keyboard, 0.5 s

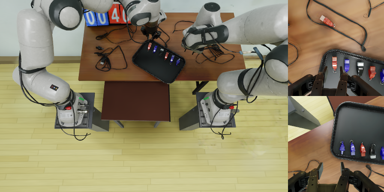R 304 899 589, -1 100 1, -91 -1 42, 49. L 57 946 722, 3 100 9, 94 0 -34, 34. Camera 1048, 1 95 30, 100 -1 0

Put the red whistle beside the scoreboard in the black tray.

R> x1 L> r19 z8
